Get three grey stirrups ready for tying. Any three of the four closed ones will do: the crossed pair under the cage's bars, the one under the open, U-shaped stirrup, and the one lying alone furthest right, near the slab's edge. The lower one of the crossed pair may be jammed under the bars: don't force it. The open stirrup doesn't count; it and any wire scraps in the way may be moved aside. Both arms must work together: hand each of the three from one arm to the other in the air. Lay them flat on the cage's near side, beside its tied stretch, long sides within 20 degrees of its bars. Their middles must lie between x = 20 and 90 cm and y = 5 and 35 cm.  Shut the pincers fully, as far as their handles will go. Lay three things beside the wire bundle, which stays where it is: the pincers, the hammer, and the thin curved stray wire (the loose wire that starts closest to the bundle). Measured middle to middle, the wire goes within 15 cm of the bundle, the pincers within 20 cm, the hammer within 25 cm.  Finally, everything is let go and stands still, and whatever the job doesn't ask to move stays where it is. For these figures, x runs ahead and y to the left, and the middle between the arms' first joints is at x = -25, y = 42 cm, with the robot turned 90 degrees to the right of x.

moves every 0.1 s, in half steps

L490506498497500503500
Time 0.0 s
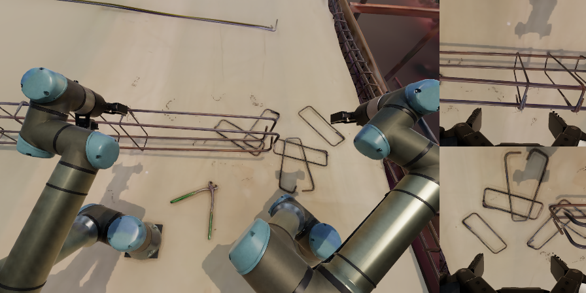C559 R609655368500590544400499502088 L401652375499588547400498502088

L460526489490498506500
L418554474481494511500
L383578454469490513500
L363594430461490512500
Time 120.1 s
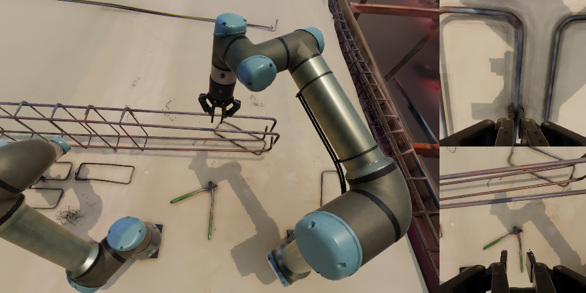C559 R496649364490599488598508484028 L276754350481598502497501400013

L500486500500500500524
L500472500501500502511
L498462501
L498462501
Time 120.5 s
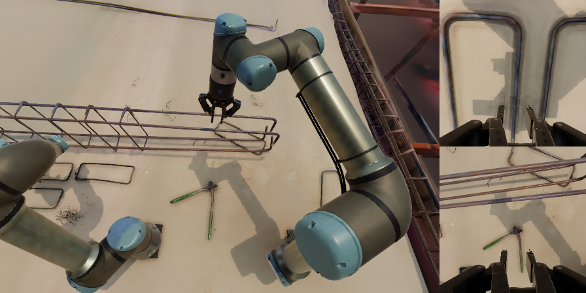C559 R496649364490599488598508484028 L276749350481598502497502400031

L500466500
L498466501
L498478501
L498488501
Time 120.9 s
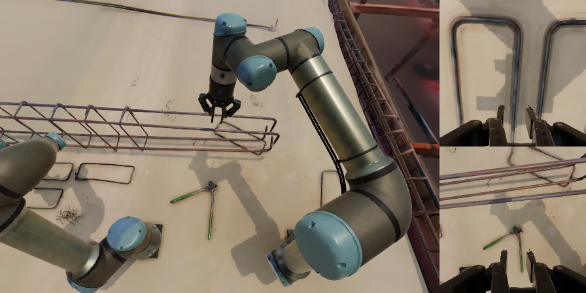C559 R496649364490599488598508484028 L276745350481598502497502400031

hold
hold
hold
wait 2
L521494509500504500500
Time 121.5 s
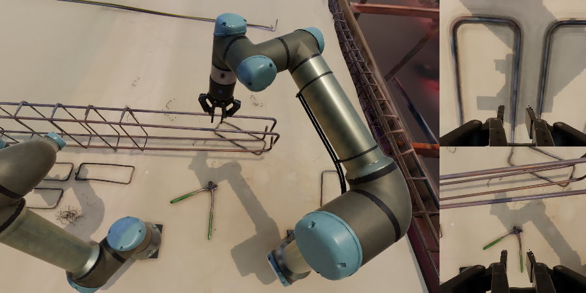C559 R496649364490599488598508484028 L276744350480598503497502400031

L575480531500512497500
L652466550500522497500
L714458553500530497500
L747464536500536497500
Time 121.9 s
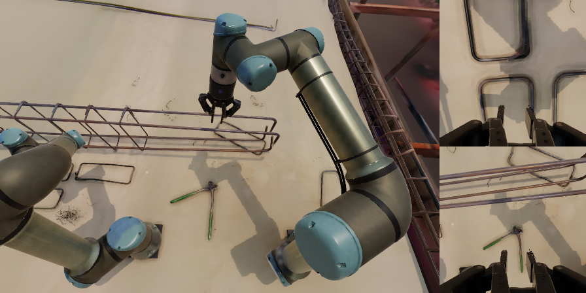C559 R496649364490599488598508484028 L299739358482598505486502401031

L745476509500538497500
L719494484500536497500
L671506471499528498500
L607510472499518498500
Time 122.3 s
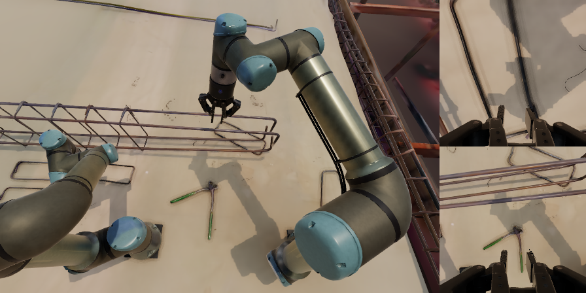C559 R496649364490599488598508484028 L341737356485599509463502407031

L548506486500508500500
L510502494
hold
hold
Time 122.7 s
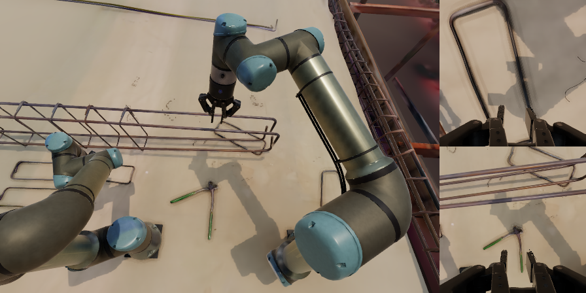C559 R496649364490599488598508484028 L345737355485598509460503408031

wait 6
L509502505499502498500
L533500517499510498500
L569500536497522497500
L605496550499534498500
L636498556497544497500
